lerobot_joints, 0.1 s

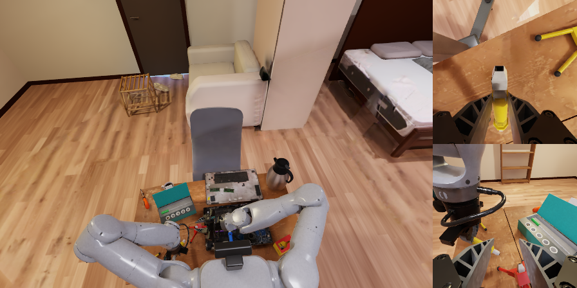R joints 5 -54 -33 -127 80 -1 -12, 274 144 227, 16 88 -46, 98 -17 1, 31. L joints -48 -41 92 -136 50 -26 -27, 197 262 91, -7 1 -100, 36 93 -1, 18. Camera -90 41 1251, 66 -3 -75, -9 -100 -3
{"right_j1.pos": 4.6, "right_j2.pos": -54.3, "right_j3.pos": -33.4, "right_j4.pos": -126.6, "right_j5.pos": 79.8, "right_j6.pos": -0.5, "right_j7.pos": -12.0, "right_grip.pos": 38, "left_j1.pos": -48.2, "left_j2.pos": -40.9, "left_j3.pos": 92.0, "left_j4.pos": -136.0, "left_j5.pos": 50.2, "left_j6.pos": -25.6, "left_j7.pos": -26.8, "left_grip.pos": 22}

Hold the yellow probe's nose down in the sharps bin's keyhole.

{"right_j1.pos": 4.4, "right_j2.pos": -54.1, "right_j3.pos": -33.4, "right_j4.pos": -126.7, "right_j5.pos": 79.8, "right_j6.pos": -0.7, "right_j7.pos": -12.1, "right_grip.pos": 39, "left_j1.pos": -47.0, "left_j2.pos": -43.6, "left_j3.pos": 87.3, "left_j4.pos": -131.6, "left_j5.pos": 36.2, "left_j6.pos": -28.8, "left_j7.pos": -29.2, "left_grip.pos": 0}
